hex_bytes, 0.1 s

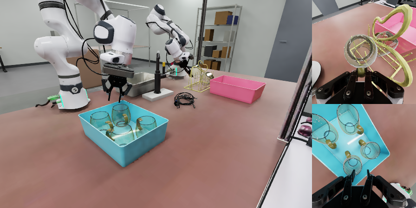R -195 287 705, -24 97 -5, -95 -25 -18, 44. L 307 337 1383, 59 80 14, 17 5 -98, 17. Camera 429, 0 40 91, 100 -1 0

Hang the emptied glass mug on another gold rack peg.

8177F68508008008007F37EC8028247FF7E97FFFEB
